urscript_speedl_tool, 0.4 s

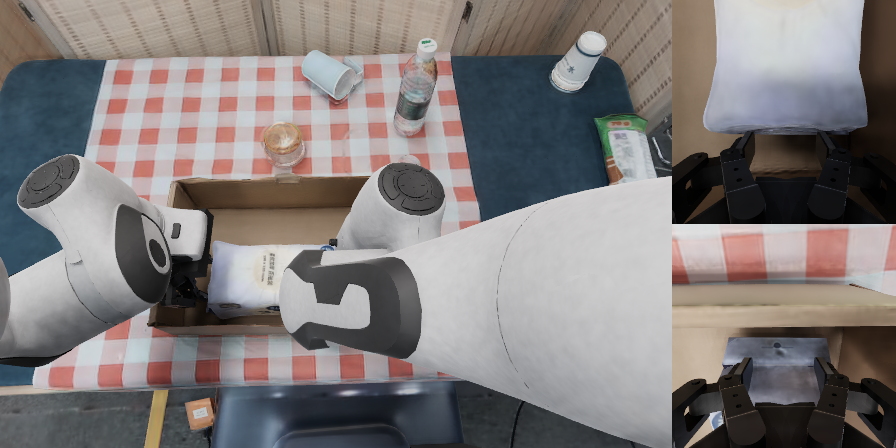R 15 698 201, -19 98 -1, -1 -2 -100, 55. L -220 697 209, 20 98 -1, 1 -1 -100, 54. Camera 765, 0 92 40, 100 -1 0

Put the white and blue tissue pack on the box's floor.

speedl(in_tool([0.003, 0.001, 0.002, 0.01, 0.01, 0.00]), a=5) # right
rq_move(90) # right
speedl(in_tool([-0.003, 0.000, 0.001, 0.00, 0.00, 0.00]), a=5) # left
rq_move(91) # left
